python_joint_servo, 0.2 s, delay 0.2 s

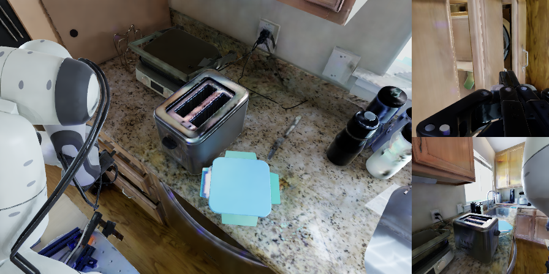R joints 21 34 24 -139 -105 150 56, 305 320 -126, 37 -4 -93, -92 9 -38, 1. Camera 159 -279 790, 44 36 -82, 63 -78 0
arm.servo_j([0.367, 0.595, 0.419, -2.418, -1.824, 2.627, 0.982])
arm.gripper.move(0.001)

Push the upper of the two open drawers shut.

arm.servo_j([0.377, 0.626, 0.416, -2.392, -1.824, 2.615, 0.990])
arm.gripper.move(0.000)
